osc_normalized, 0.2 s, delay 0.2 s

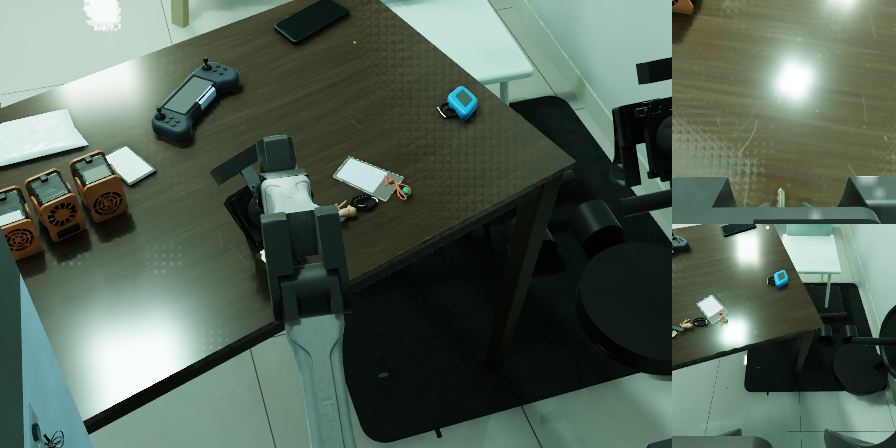R 336 -246 311, 74 1 -67, 1 -100 1, 73. L 596 235 13, 54 28 -79, 47 -88 0, 28. Camera -320 350 1094, 64 -17 -75, -26 -97 0

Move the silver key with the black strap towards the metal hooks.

[0.000, 0.000, 0.000, 0.000, 0.000, 0.000, -0.99, 0.000, 0.000, 0.000, 0.000, 0.000, 0.000, 1.00]
